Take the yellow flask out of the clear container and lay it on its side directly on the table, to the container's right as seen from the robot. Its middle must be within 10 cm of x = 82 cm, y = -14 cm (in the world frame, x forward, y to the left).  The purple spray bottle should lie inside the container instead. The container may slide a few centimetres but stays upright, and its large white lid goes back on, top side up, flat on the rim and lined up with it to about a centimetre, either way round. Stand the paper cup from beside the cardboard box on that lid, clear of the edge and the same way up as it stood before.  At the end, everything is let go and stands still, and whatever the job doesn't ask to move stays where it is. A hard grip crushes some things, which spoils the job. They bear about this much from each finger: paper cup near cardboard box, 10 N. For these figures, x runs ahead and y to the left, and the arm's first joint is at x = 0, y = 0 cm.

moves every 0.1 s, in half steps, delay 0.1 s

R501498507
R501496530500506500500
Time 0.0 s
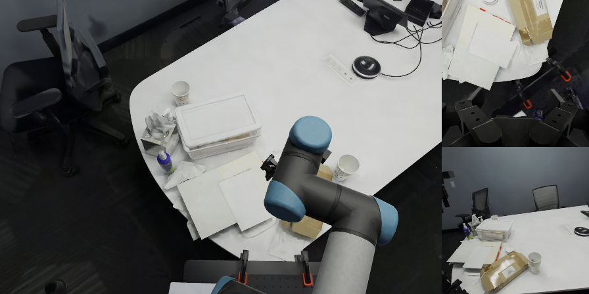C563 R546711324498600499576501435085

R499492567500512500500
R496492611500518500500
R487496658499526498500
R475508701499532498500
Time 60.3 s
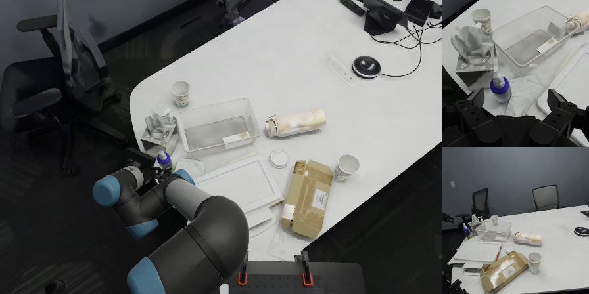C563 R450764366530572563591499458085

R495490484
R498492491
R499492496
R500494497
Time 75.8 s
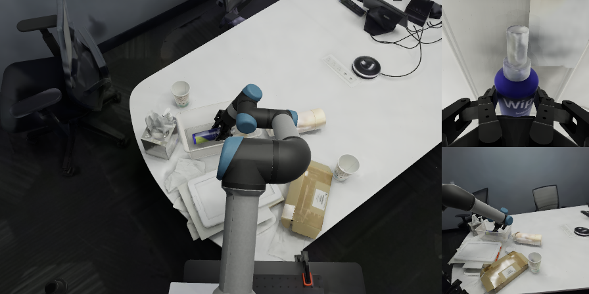C563 R497821428450585486526500404047

R500500500500500500519
R500500500500500500519
R500498500500500500507
hold
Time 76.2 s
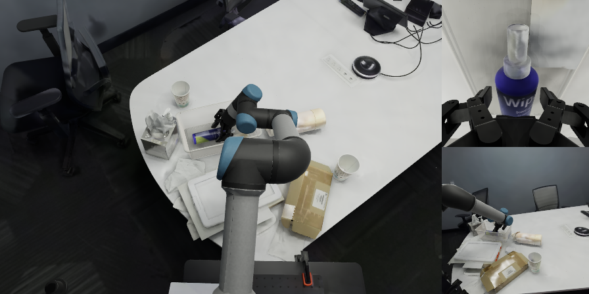C563 R497822429450585486526500404066

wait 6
R500486500500500497500
R500474500
R500464500
R499456498502500496500
R499452498
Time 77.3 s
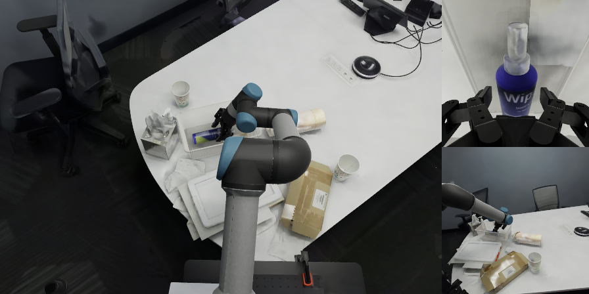C563 R498820429450586486526500404066

R499448498
R499448498502500496500
R499456498
R499456496503500490506
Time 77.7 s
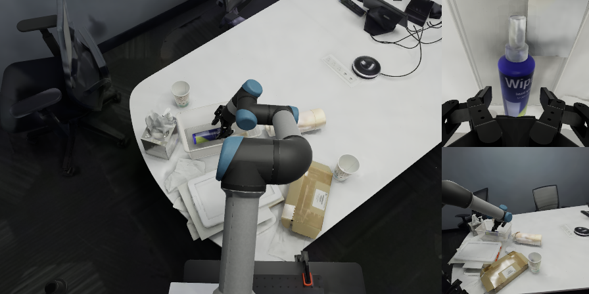C563 R498814429452586487526500403066

R501456494503500485506
R501454492505500478506
R501450492506500475506
R501458494505500478500
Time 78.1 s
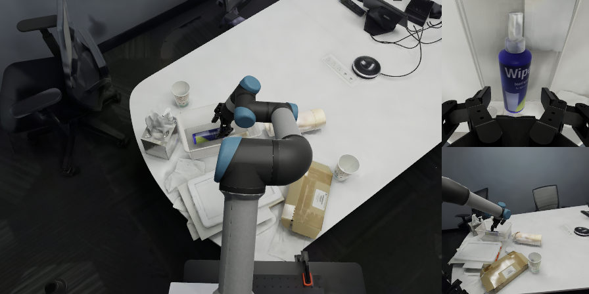C563 R498809428457590488526500403072

R502458493507500477500
R502458493509500473500
R503454490509500470500
R501460492509500473500
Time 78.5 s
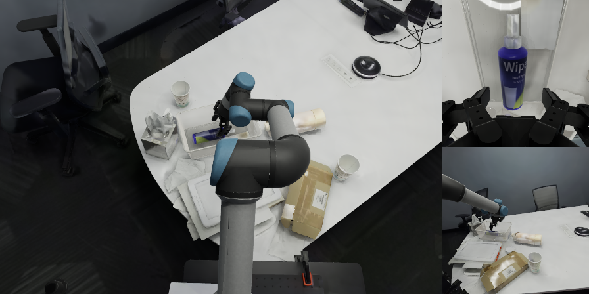C563 R499804427467594491526499403072

R501458492508500471509
R501456492509500470509
R503454490510500467509
R502460493509500473509
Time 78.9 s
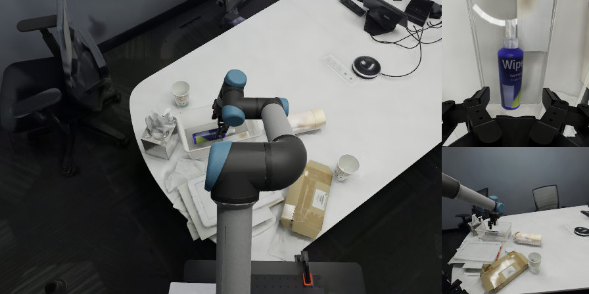C563 R499800426477597493526499403074

R504458492510500471509
R504456492509500470500
R504452492511500469500
R502458493509500473500
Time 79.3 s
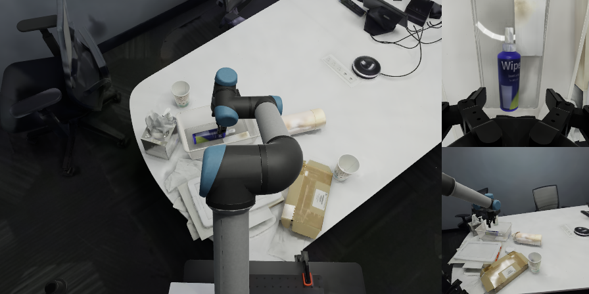C563 R500795425489599497526500403081

R501468494507500479500
R499478496504500486500
R499486498502500493500
R499492498
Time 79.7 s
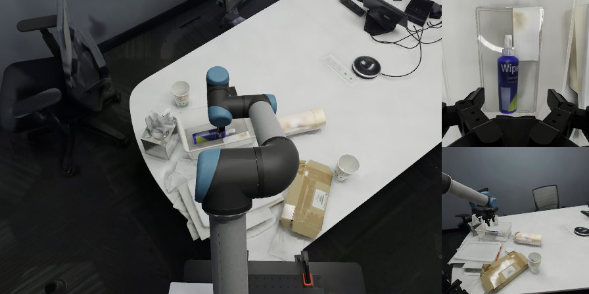C563 R500791424499600499526500403085

R497494500
R497496500
R497496500
hold
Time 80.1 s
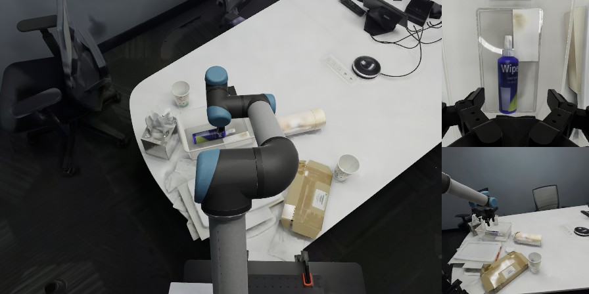C563 R500791424500600500526500403085

hold
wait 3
R505502496
R517504486
R536504469501498502500
